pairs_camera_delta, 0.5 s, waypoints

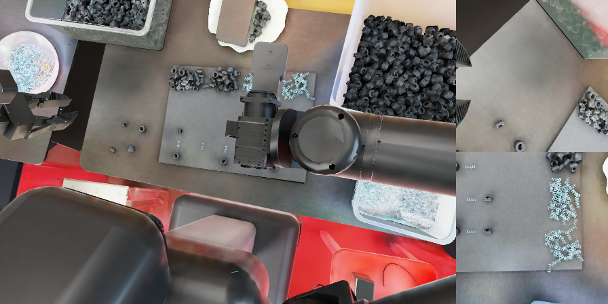R 80 -34 692, 17 -2 99, 98 12 -16, 94. L -362 -97 830, 58 -20 79, 51 84 -16, 31. Camera 850, -16 -10 -98

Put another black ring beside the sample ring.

R: position x=+35 y=+7 z=-19 rotation rx=+1.9 ry=+0.4 rz=-0.4 | L: position x=+23 y=+6 z=+2 rotation rx=-1.4 ry=-4.0 rz=+6.5 grip=-1
